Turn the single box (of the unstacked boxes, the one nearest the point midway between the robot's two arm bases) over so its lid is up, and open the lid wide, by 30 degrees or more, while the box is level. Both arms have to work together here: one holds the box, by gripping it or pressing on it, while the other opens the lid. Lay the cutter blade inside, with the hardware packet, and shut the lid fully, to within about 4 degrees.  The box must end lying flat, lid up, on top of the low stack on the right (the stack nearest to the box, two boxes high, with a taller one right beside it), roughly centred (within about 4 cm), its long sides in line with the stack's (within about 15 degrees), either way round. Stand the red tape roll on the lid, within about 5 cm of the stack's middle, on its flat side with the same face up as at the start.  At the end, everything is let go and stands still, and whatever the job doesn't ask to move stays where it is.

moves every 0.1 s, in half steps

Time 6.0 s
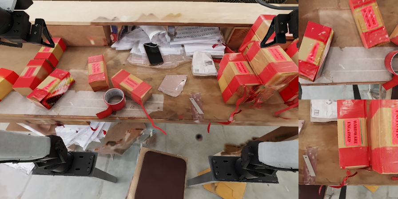C556 R590565336500589546600501498098 L414566341502590544600500495098

L513512506498516502500
L526524511497532506500
L537534517495546509500
L544534524497554510500
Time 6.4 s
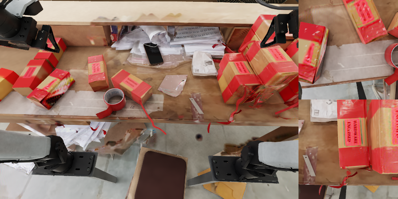C556 R590565336500589546600501498098 L417570341505592540598502482098

L545534530499558510500
L547534532501560510500
L547534532501560508500
L547534530501560508500
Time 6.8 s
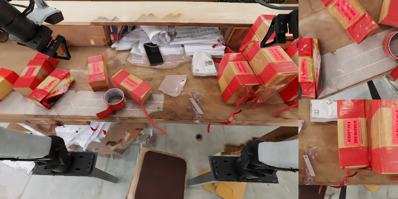C556 R590565336500589546600501498098 L424576344511593535589506456098

L547534530501560508500
L548534528501562508500
L548534528499562508500
L550536527499562508500
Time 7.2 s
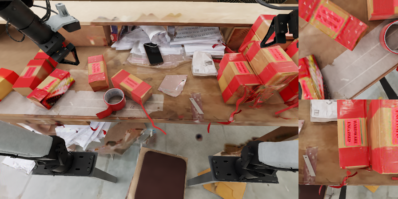C556 R590565336500589546600501498098 L430582347515595529573509432098

L550538525499562506500
L548536526499562506500
L548536524499560506500
L550536523499560506500
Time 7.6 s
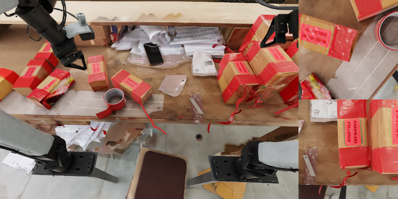C556 R590565336500589546600501498098 L436589350517596521550510414098

L550532523499562506500
L550530523499562506500
L550528525499562506500
L548526526501560506500
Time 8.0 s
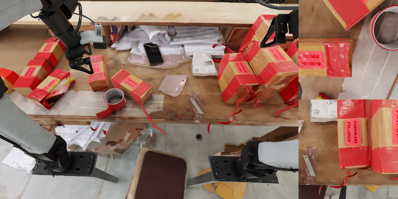C556 R590565336500589546600501498098 L442595353518598513526508404098

L548526526501560506500
L546528524499560506500
L544528524499560508500
L541530523497560508500
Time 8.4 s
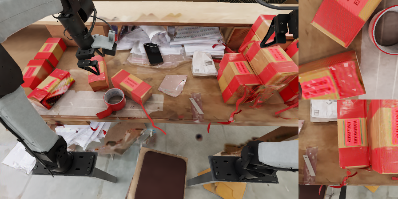C556 R590565336500589546600501498098 L449600357517598506497507400098

L541532519495560511500
L539532517495560511500
L536532511495558511500
L529528506493550509500
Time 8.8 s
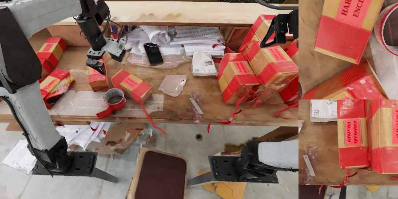C556 R590565336500589546600501498098 L457607361513599501466506406098

L523522505493544509500
L514512500495530507500
L510510497495526507500
L509508495493522505500
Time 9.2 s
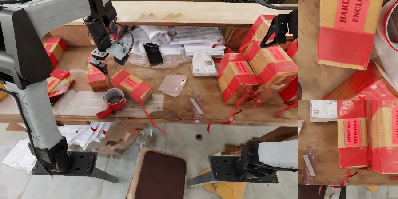C556 R590565336500589546600501498098 L460609363510599499452504412098

L512512498493522505500
L512516498493522505500
L511516494491522505500
L511514494493522505500
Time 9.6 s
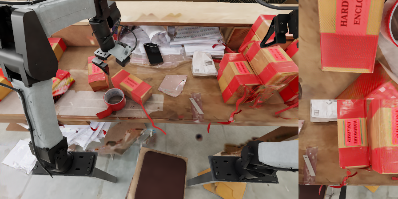C556 R590565336500589546600501498098 L462611364509600498444503417098

L509508495493516505500
L505506491493510505500
L501502490492506503500
L498502488492504503500
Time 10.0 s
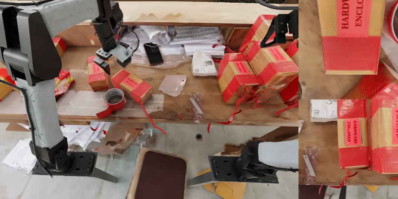C556 R590565336500589546600501498098 L463611364508600497440502420098

L498502488492504503500
L499502490494504503500
L501504492494504503500
L501504494
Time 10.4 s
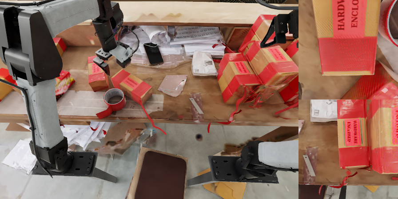C556 R590565336500589546600501498098 L462612364507600495439500421098

L501502496
hold
hold
hold
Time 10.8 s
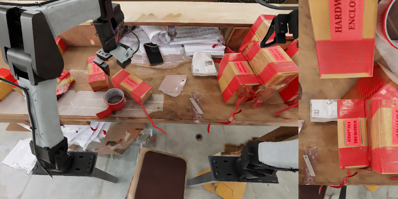C556 R590565336500589546600501498098 L462612363506600493439498421098

hold
L505528503
L506554503
L508572503
L507558505
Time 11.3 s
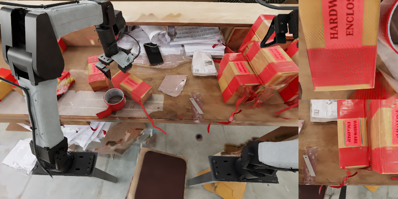C556 R590565336500589546600501498098 L463618362505600492438497422098

L508550511
L506544511506496497500
L505546505
L505544503
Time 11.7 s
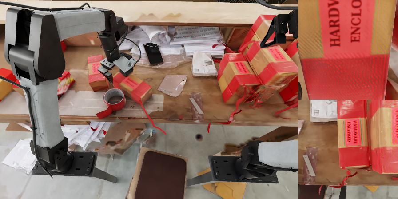C556 R590565336500589546600501498098 L463624363506600493438498422098

L505538505
L505534503
L502532502
L502532500
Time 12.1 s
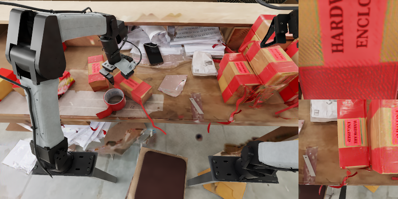C556 R590565336500589546600501498098 L464627363506600494438499422098

L502532498
L502530498
L502524498
L502518498
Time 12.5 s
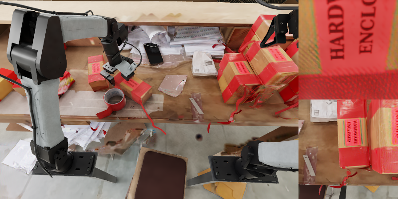C556 R590565336500589546600501498098 L464629364506600495438500422098

L499514496
L499514496
L499514494
L499512496
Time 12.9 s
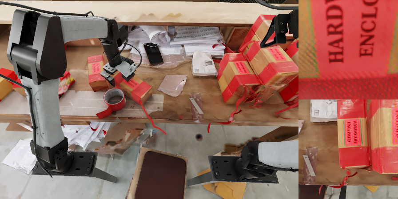C556 R590565336500589546600501498098 L464631363506600495438500421098

L500508498498498500460
L502504500500500500460
L500502500500500500460
L500500500500500500460
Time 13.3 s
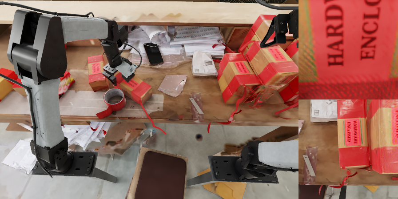C556 R590565336500589546600501498098 L464631363506600494439499421078

L500500500500500500460
L500500500500500500460
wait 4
R490506499499500508500 L500492500
R480512499496502517500 L500486500
R459522498492502531500 L500478500
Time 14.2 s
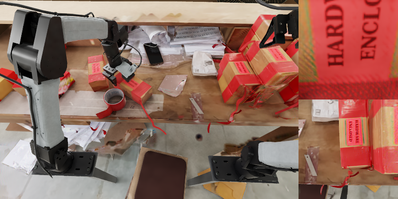C556 R590565336499589545600502499098 L464631363506600494439499421078

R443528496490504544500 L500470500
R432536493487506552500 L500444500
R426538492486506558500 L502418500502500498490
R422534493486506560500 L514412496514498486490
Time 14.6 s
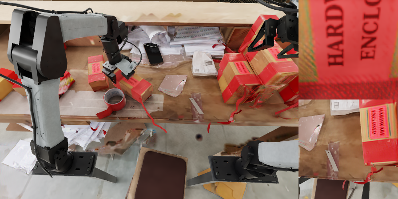C556 R582571335479589540597525494098 L464627364506600495439499421078

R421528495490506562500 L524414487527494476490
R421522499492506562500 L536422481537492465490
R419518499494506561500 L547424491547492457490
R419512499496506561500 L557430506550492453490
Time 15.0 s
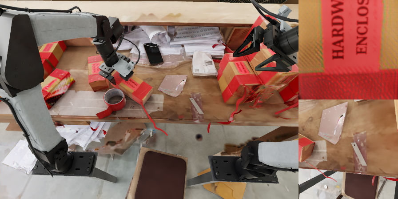C556 R573578334460585534588546488098 L465621358514599504442512419079

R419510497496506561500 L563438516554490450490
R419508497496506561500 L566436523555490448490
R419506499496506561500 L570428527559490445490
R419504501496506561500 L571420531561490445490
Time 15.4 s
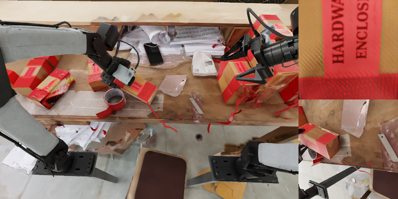C556 R562585333438572531569569480098 L471621353530592525451537421079

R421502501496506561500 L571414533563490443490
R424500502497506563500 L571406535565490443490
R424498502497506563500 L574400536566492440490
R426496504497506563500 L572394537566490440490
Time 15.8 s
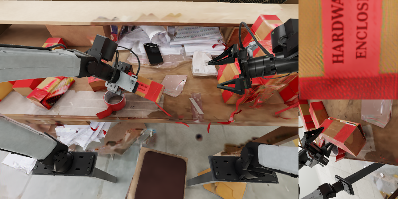C556 R551591331422555531548583472098 L477620350544579543463559428079

R426494506499506563500 L570388537568490440490
R427490510499506563500 L566380539570488440490
R431486512500504559500 L560374540570486440490
R450472515504502546500 L548374544561488447490
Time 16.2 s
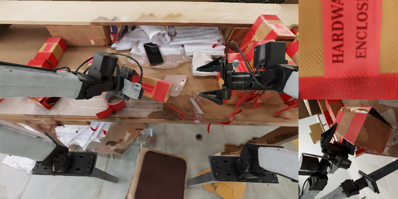C556 R541597330412535531523590463098 L484620348554562556476576440079

R459462522509502535500 L541370545556488452490
R463458523512502527500 L534374544553488456490
R462468515511500523500 L529386534547490461490
R467476513508500517500 L524400529540492466490
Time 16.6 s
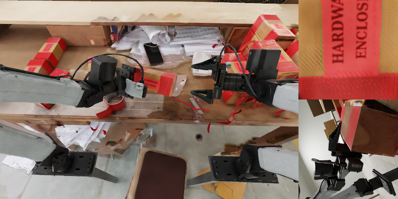C556 R535595332409524533511592464098 L488614350559548566487585450079

R476480513508500513500 L520408528536492469490
R480484515508502511500 L518412526534494471490
R482490513505502509500 L517414524532494471490
R481494509505502507500 L517414522530494472490
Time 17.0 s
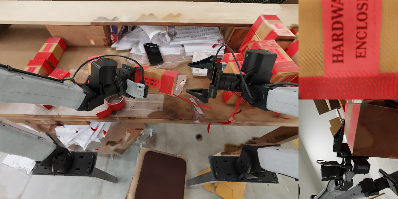C556 R532595333407519533507593464098 L489613350559543568490588454079

R481494509505502507500 L517412522530494472490
R487492508505502505500 L515414522529496474490
R493492507505502503500 L513418522527496476490
R497490506506502503500 L511420521525496476490
